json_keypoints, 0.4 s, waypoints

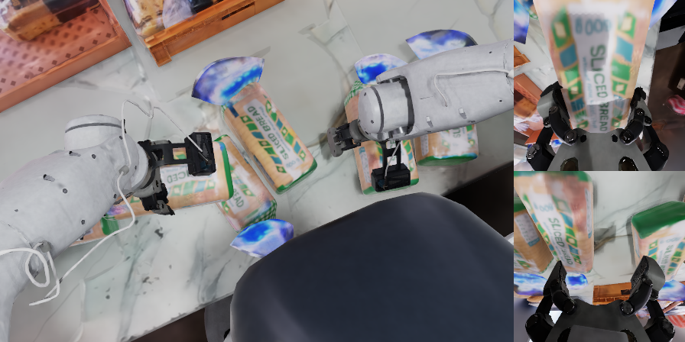R 306 -259 161, 0 0 -100, 20 98 0, 119. L 371 134 266, -4 -16 -99, -97 25 0, 108. Camera 193 28 1072, 15 -7 -99, -41 -91 0
{"right": {"points": [305.8, -259.2, 281.5, 292.8, -327.1, 161.3, 319.9, -190.8, 161.7]}, "left": {"points": [375.6, 153.0, 384.0, 309.0, 150.0, 265.5, 433.1, 118.7, 265.7]}}

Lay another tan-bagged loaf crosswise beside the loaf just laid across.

{"right": {"points": [259.0, -329.5, 271.5, 242.4, -397.2, 151.3, 276.9, -261.4, 151.7]}, "left": {"points": [438.2, 29.3, 380.0, 395.0, -14.0, 265.2, 493.9, 3.5, 265.3]}}
